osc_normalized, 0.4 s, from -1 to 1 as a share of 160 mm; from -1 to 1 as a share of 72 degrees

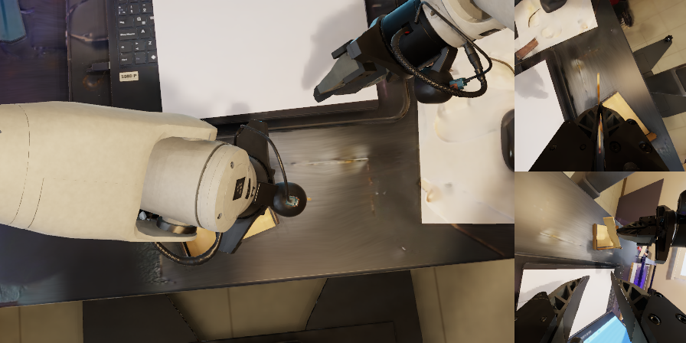R 395 -131 147, -19 67 -71, -20 68 70, 41. L 292 -45 101, 10 -31 -95, -92 34 -21, 2. Camera 145 -15 951, 20 -2 -98, -10 -99 0

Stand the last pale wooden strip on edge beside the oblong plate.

[0.006, -0.007, 0.001, 0.001, 0.000, -0.001, 0.00, -0.249, 0.169, -0.101, 0.171, 0.128, 0.397, 1.00]
